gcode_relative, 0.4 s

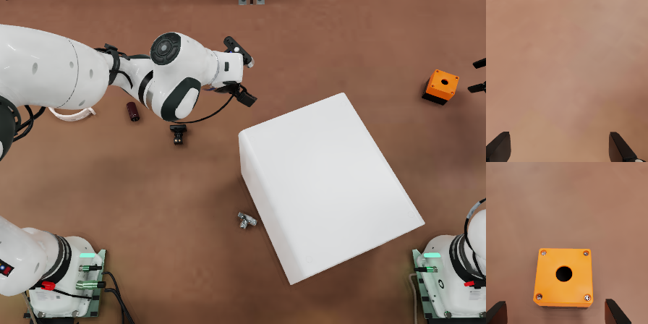R 521 -650 119, 22 53 -82, 92 -39 0, 89. L 455 32 171, 29 -44 -85, -80 -60 4, 89. Camera -112 18 1019, 38 2 -93, 0 -100 -2

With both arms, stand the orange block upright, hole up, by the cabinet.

T1 G91 G1 X0.5 Y-0.1 Z-0.9
T2 G91 G1 X-0.7 Y-18.4 Z-13.0 A-0.4 B-1.5 C-1.7 S89.4
